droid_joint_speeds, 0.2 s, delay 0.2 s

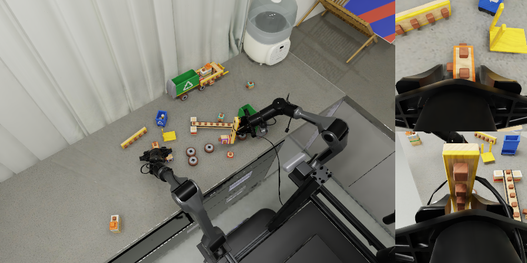R joints 10 87 -62 67 56 98, 323 -73 183, 34 78 -53, 87 -48 -15, 31. L joints 4 121 -80 -59 24 -106, 538 271 18, 65 -24 -72, -32 -95 2, 63. Camera -135 486 1302, 43 -30 -85, -58 -81 0

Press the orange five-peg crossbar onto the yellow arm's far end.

[0.00, 0.00, 0.00, 0.00, 0.00, 0.00, 1.00, 0.00, 0.00, -0.01, 0.04, 0.01, -0.04, 0.26]
